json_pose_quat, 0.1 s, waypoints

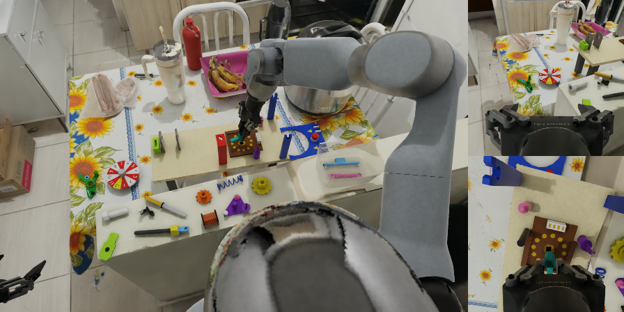R 556 -118 217, -3 24 -97, -99 -17 -1, 19. L 293 468 295, 73 -30 -61, -37 -93 2, 102. Camera 4 48 1019, 51 -13 -85, -25 -97 0
{"right": {"position": [0.556, -0.118, 0.217], "rotation": [0.084, -0.759, 0.639, 0.091], "gripper": 0.019}, "left": {"position": [0.293, 0.468, 0.295], "rotation": [0.091, 0.882, -0.164, 0.433], "gripper": 0.102}}

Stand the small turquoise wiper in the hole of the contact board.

{"right": {"position": [0.558, -0.120, 0.217], "rotation": [0.086, -0.758, 0.641, 0.089], "gripper": 0.000}}
